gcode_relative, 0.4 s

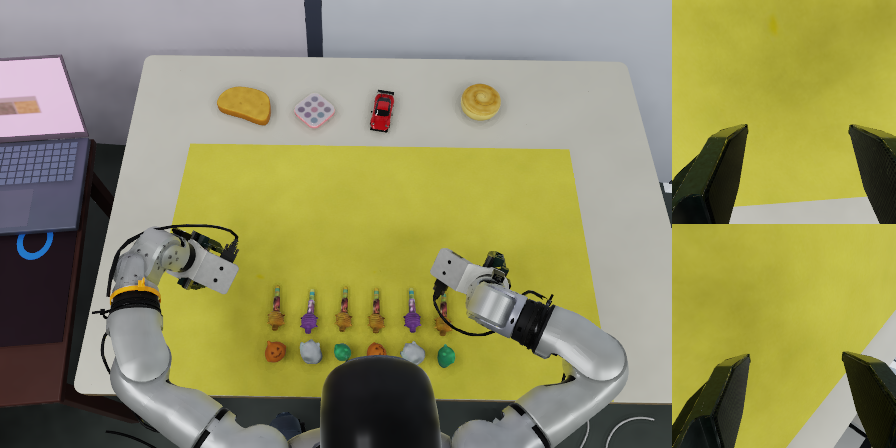R 316 -230 85, 58 -27 -77, 67 -37 64, 53. L 330 249 89, 19 -25 -95, -84 45 -29, 54. Camera -10 42 972, 43 -1 -90, -2 -100 0

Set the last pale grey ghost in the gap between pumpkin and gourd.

T1 G91 G1 X5.3 Y-11.8 Z0.1 A-0.9 B-0.7 C-1.7 S53.8
T2 G91 G1 X0.0 Y0.0 Z0.0 A0.0 B0.0 C0.0 S55.2
